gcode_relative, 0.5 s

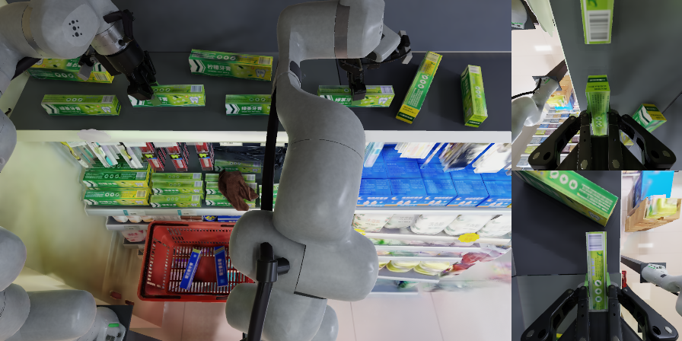R 493 -475 550, 1 -26 -97, -100 0 -1, 32. L 493 32 548, 0 -26 -97, 100 1 0, 30. Camera -105 -222 1175, 51 0 -86, 0 -100 0

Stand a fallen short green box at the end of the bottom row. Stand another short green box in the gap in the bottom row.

T1 G91 G1 X-0.6 Y0.3 Z0.2 A0.0 B0.0 C0.0 S0.0
T2 G91 G1 X0.3 Y0.0 Z0.0 A0.0 B0.0 C0.0 S0.0
